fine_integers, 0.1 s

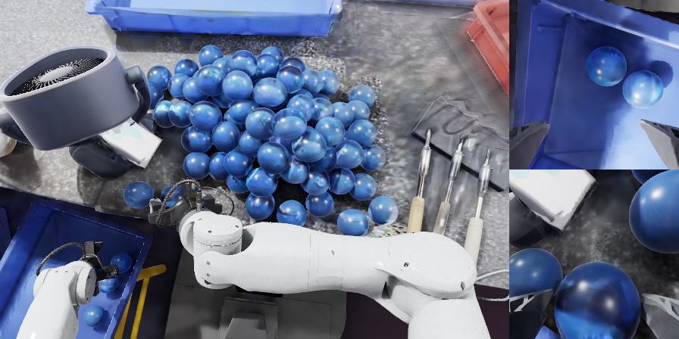R 329 203 38, 42 54 -73, 32 -84 -44, 74. L 158 455 -218, 15 22 -96, -98 -11 -18, 78. Camera 212 5 765, 28 4 -96, 14 -99 0
32929,20269,3819,-24996,-2738,-6932,7408,15763,45546,-21798,-21589,18879,463,7834

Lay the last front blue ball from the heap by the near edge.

32835,20204,3785,-25008,-2747,-6876,7419,15779,45554,-21804,-21606,18870,454,7846
